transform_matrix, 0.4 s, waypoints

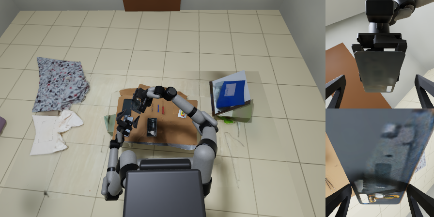R 451 166 313, 9 62 -78, 20 75 63, 72. L 370 200 297, 55 -62 56, -21 -75 -63, 89. Camera -118 -5 1226, 49 2 -87, -1 -100 -2
right matrix: -0.976 0.198 0.094 0.451 0.213 0.754 0.621 0.166 0.052 0.626 -0.778 0.313; gripper: 0.072
left matrix: -0.809 -0.205 0.550 0.370 -0.230 -0.752 -0.618 0.200 0.540 -0.627 0.561 0.297; gripper: 0.089

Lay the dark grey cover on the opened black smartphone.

right gripper: 0.067
left matrix: -0.814 -0.190 0.548 0.388 -0.232 -0.759 -0.608 0.179 0.532 -0.622 0.574 0.318
